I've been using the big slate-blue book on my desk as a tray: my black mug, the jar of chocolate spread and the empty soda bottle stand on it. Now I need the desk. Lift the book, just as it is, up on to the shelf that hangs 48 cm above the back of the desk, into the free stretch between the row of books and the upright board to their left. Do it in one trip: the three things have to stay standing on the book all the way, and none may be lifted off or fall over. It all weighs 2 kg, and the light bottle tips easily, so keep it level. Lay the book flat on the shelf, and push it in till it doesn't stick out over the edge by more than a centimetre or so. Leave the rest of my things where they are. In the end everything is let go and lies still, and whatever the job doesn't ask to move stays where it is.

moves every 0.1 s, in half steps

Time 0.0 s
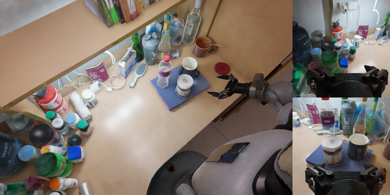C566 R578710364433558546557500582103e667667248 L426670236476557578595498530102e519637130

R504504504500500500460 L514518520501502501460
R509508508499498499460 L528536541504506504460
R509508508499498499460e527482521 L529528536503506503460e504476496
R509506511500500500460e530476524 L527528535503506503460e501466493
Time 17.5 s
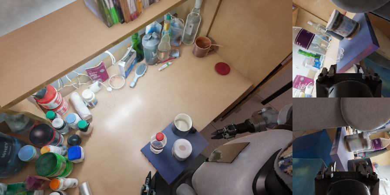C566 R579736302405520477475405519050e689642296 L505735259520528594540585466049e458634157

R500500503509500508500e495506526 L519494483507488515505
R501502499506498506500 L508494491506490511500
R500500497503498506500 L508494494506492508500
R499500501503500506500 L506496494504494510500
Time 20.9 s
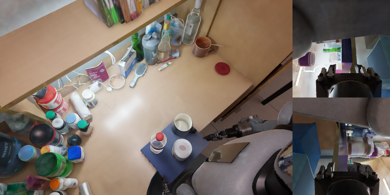C566 R568743300403500478500400500052e680664293 L518743258487500599500600500052e495667147

R483498497 L502500513
R483500497 L504500513
R483498497 L505498515e518502495
R486498497 L504500513e523502494
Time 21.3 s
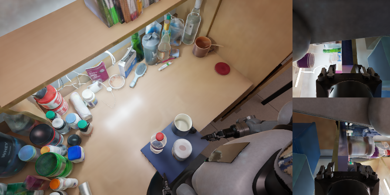C566 R565743300403500478500400500052e679665292 L518743261487499599500600500052e497667147

R490498499 L502500507
R490498499e500500508 L503500506
R490500499 L504500507
R490500499 L504500510
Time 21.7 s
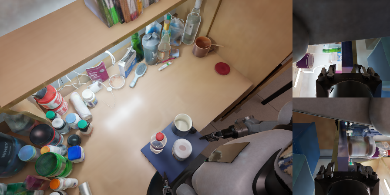C566 R563743299403500478500400500052e678665293 L519743262487500599500600500052e499667146

R492500500 L503500508e517500494
R496498499500500500460 L503498503500500500460e517498494
R499498499500500500460 L501500499499498499460
R500500500500500500460 L501502499499500499460
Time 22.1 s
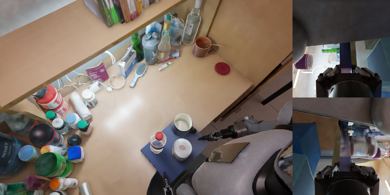C566 R563744299403501477499400500024e678666293 L519744263487501599500600499024e501668146

R499494501499500501477 L501496501500500500477
R499494501499500501477 L501494501501500501477
R499494501501500501477 L501496501503500500477
R499494501 L501496501
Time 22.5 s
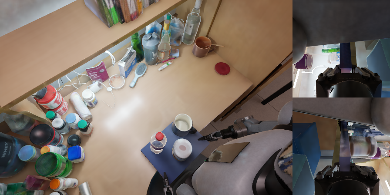C566 R563744299403501477499400500024e678666293 L519744263487501599500600499024e501668146

R499494501 L500496500
R499496501 L499496501
R499496501 L500496503
R499496501 L501496501
R499496501 L500496500
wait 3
R499496501 L500496500
R499494501 L500494500
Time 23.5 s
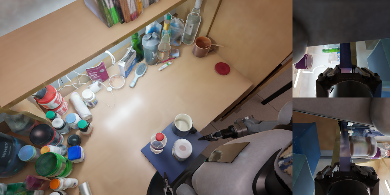C566 R563743299403500477500400499024e679665293 L519743263487500599500600500024e501667146

R492482506501498501490 L497482503501496501490
R486472509501496501490 L494470500501494501490
R475458515501492501490 L486458503501492501490
R465452519500490500490 L480450506500490500490e518468476
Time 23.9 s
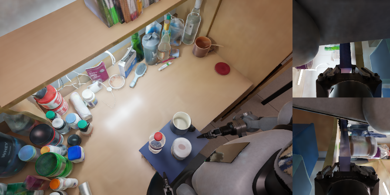C566 R560738300403500474500400499024e679663296 L518738263484499599499600501024e500665144

R455444526500488500490 L472442509500488500490e524464470
R450440526501488501490 L468438510500486500490
R445436528501488501490 L465436513501486501490
R445438528501490501490e492492554 L463436512500488500490
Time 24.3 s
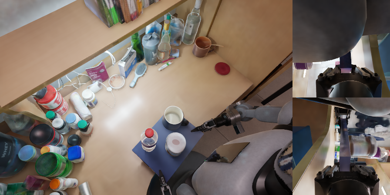C566 R549725306406500465500400499024e679662304 L511726265474499597499600500024e503657139

R447438524501490501490e490488560 L461436512500490500490e514460477
R448438522501490501490 L461436512501490499490e524460476
R449438521501492501490 L461436512500492500490
R449438521501494501490e487488551 L458436515501494501490
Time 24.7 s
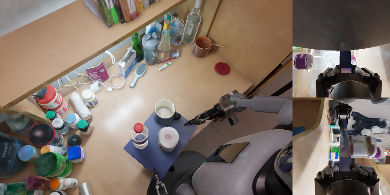C566 R539713310408500460500400499024e677660313 L503714267469499595499600500024e503649135

R449436521501494501490e485482558 L458434515501494501490e507462484
R452438518 L459436513e518458481
R454438514 L458436512500496500490
R455438515501498501490e485488544 L456434513
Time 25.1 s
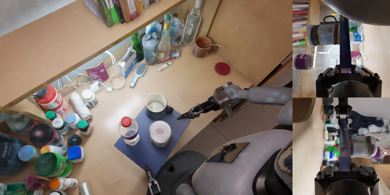C566 R530702314409500458500400500024e675658321 L495702269466500594500600500024e503641133

R455436515e484482551 L458434515e496458490
R456436513 L458434515e508458489
R459438511 L458436512
R461436512 L458434512
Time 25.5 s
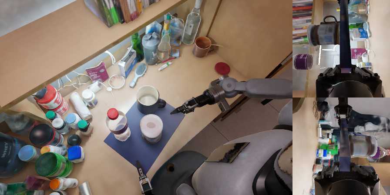C566 R521689316409500458500400500024e672656328 L487690271466500594500600500024e500631131

R462436511e485486536 L459434513
R463436509501502501490e485482538 L458434515e500452494
R465438508 L456436513501502501490e513450493
R465438505501502501490 L456436511501504501490
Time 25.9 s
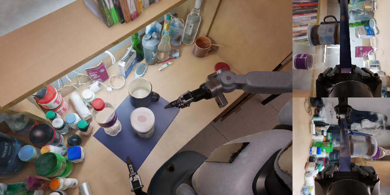C566 R515679318409500459500400500024e670654333 L480679273467500594500600501024e498622131

R465436505501504501490 L458434512
R466436506501506501490 L458434512500504503490e548464488
R469436503503504503490e486498520 L459432511e570478485
R469434503503504503490e483500520 L459432511500504503490
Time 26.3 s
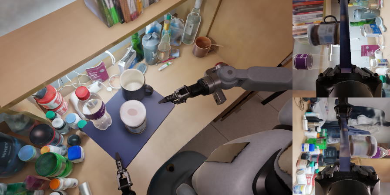C566 R508665318407500462500400499024e667655336 L471665276471499596500600501024e507614129

R470436502501506501490 L461434512501506501490
R472438500 L462436511e559514493
R473438502501506501490 L463434509500504503490e566534492
R473434502503506503490 L461430509501506504490
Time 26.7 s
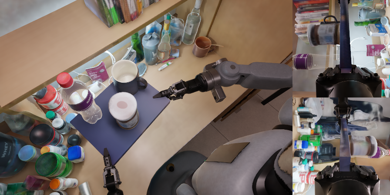C566 R503655319406500466500400500024e664656339 L464655277474500597501600500024e516615128

R473434499503506503490 L462432511501506504490
R475436500501506501490 L463434509501506501490e518548498
R476436499501506501490 L465436508501506501490e516562501
R477434498503504503490e458532515 L465432508503506503490
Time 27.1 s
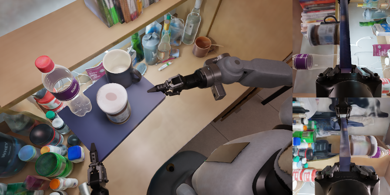C566 R498643319404500471500400500024e658659342 L457643279479500598500600500024e519622128

R477434498503504503490e454534516 L465432508501504504490
R477434498503506503490 L466434506500504503490e475528503
R479436496503506503490 L468434505501506501490e472532506
R480436495 L468434505
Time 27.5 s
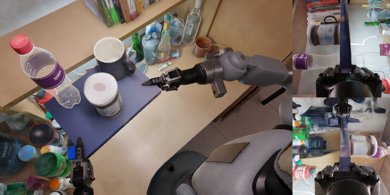C566 R493629319403500476500400500024e648665347 L451630281484500599500600500024e513627128

R480440498501502501490 L472438503501502501490
R482442496 L473440502501502501490
R484450496 L477450500
R487458499 L483456500
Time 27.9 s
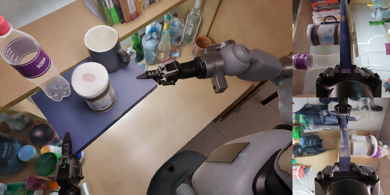C566 R490620319403500477500400500024e639666352 L447620282485499599500600501024e507627129

R490472499 L487470499e487512504
R493480499 L490478499e490514504
R496490499 L493488499
R499494499 L494492500
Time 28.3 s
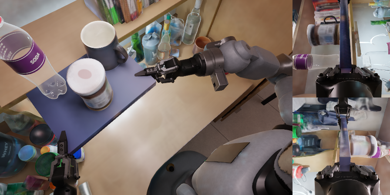C566 R488616319403500477500400499024e635665354 L446617282485499599499600501024e506628129

R499496499 L496494499
R499496499e490510499 L496494499
R500496497e490510499 L496494499
R500496497 L496494499
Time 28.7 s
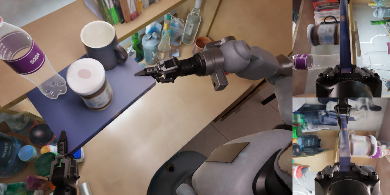C566 R488616319403500477500400500024e635666353 L446617282485499599499600501024e506628130

R499496499 L496494499
L496494499
L496496499
hold
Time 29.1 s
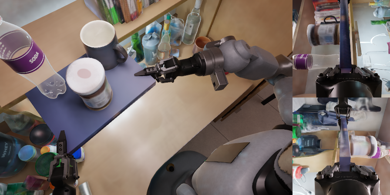C566 R488616319403500476501400499024e634666353 L446616282485499599499600501024e505628130

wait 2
R497500503 L494500503
R492502506 L492500506
R485502513 L482502513
R479504519 L475502520
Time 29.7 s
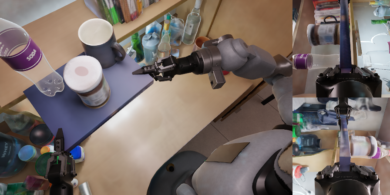C566 R486616320403499476501400499024e632667354 L443616284485499599499600501024e501628131

R472504526500502500490 L469502526500502500490
R468504527 L464504529
R465504530 L462504530
R465504530500502500490 L462502530
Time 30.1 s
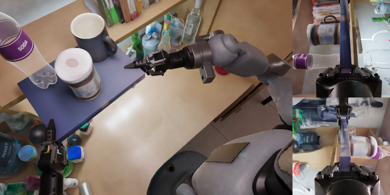C566 R480616326403499477501400499025e627668355 L436617290487499599499600501024e489626134

R465502530 L462502530501502501490
R465502530500504500490 L462502530
R465502533 L462502530
R465504533 L465502530
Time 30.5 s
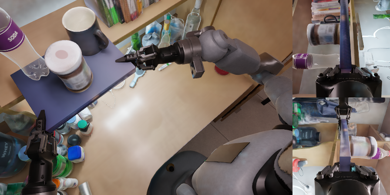C566 R473617332402499479501400498025e620668357 L429617296488499599499600501024e479625139

R465504533e466510501 L465502530501502501490
R465502533e465510499 L464502532
R465502533499504501490 L464502532
R464502535 L465500530
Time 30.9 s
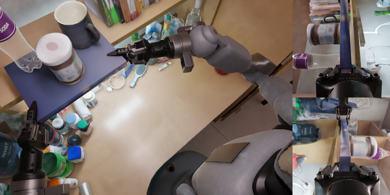C566 R466618338402499480501400498024e614669357 L422618303489498599499600501024e470623145

R465502533 L465502530499502501490
R467502535 L464500532
R479500522 L479500519
R482500519500504500490 L482502513
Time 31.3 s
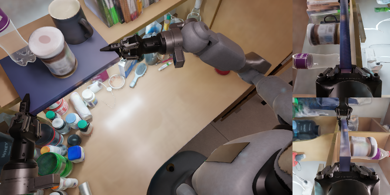C566 R461618342402499480501400498025e609669357 L416618308489499599499600501024e463622150

R479502522 L479502516
R485502519 L485502513
R490510513 L490510507
R492514511499502499490 L493514507500502500490
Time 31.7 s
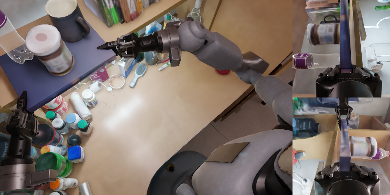C566 R458619344402499481501400498025e608669358 L413619311490499599499600501024e461621152

R493512510 L494514506
R496512507 L497512500
R499512507497502500490 L500512500
R499514507 L500514500499500499490
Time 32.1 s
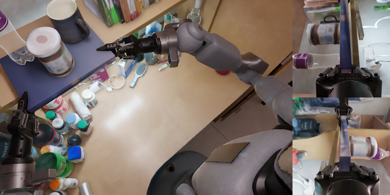C566 R458621345402500481501400498025e608670357 L413622311490499600499600501024e460621153

R499512507496502499490 L501512501
R499508507 L503506500
R499508507 L503508500
R500510506 L503510500
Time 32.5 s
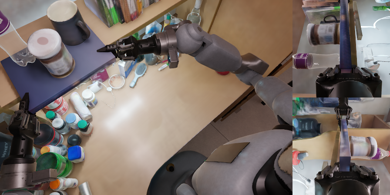C566 R458623345402500481500400499024e608670357 L412623311490500599500600500024e460621153

R500510506 L503508500
R500506506
R500502506
R500502506
R500502506
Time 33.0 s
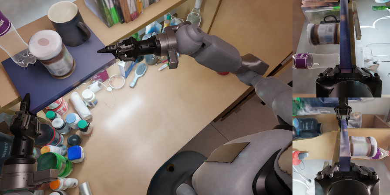C566 R458624345402500481500400500024e608671356 L412624311490500599500600500024e460621153

R500502506
R500500506
R500500506
R500500506
R500502506 L500502500
R500504503 L500504500
R500504503499500499523 L500504500499500499523
